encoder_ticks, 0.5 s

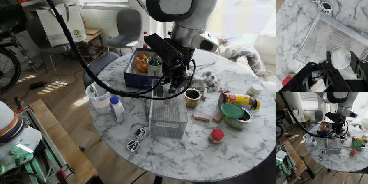R joints -32 23 -6 -93 2 108 -13, 497 -376 227, -15 9 -98, 44 90 1, 37. Camera 154 -572 571, 50 53 -69, 69 -72 -5
1684,2313,1983,986,2067,3274,1902,37

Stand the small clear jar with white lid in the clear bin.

1683,2376,1987,947,2071,3377,1905,0
